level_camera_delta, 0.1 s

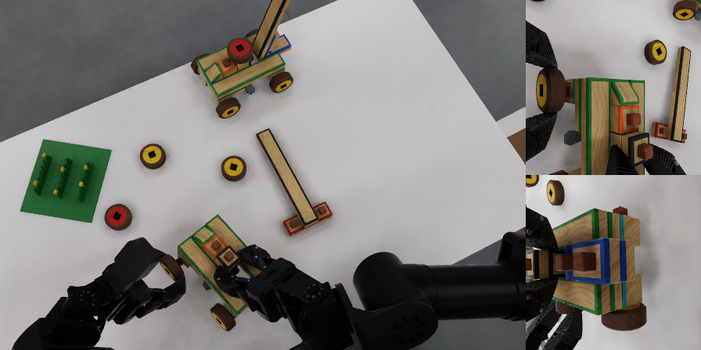R -60 896 133, -58 70 41, -73 -23 -65, 31. L -167 940 127, 40 83 39, 67 2 -74, 51. Camera 1004, 0 95 31, 100 0 0

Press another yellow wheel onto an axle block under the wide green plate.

R500500500500500500469 L504501503501501499459
